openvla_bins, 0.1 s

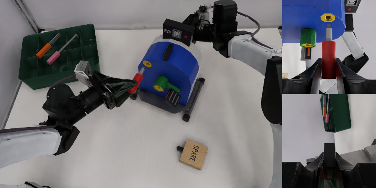R 88 -195 722, -85 -22 48, 28 57 77, 16. L -27 -26 589, 77 -57 28, -6 -50 -86, 22. Camera 703, -5 -50 -86

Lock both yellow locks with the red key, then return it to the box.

128 128 128 128 128 128 10 129 127 128 128 128 128 0
